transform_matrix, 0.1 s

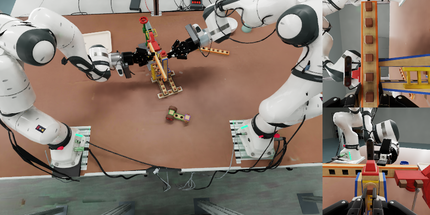R 409 -63 206, -30 92 -26, 95 31 -1, 13. L 406 29 212, 6 -100 1, 0 -1 -100, 31. Camera -257 11 1030, 39 -1 -92, -5 -100 -1
right matrix: -0.073 0.952 -0.297 0.409 0.249 0.305 0.919 -0.063 0.966 -0.007 -0.259 0.206; gripper: 0.013
left matrix: -0.998 0.000 0.060 0.406 -0.060 -0.008 -0.998 0.029 0.000 -1.000 0.008 0.212; gripper: 0.031

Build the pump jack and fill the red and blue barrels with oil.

right matrix: -0.072 0.952 -0.297 0.409 0.249 0.306 0.919 -0.063 0.966 -0.007 -0.259 0.206; gripper: 0.000
left matrix: -0.998 -0.006 0.059 0.408 -0.058 -0.007 -0.998 0.024 0.006 -1.000 0.006 0.208; gripper: 0.000
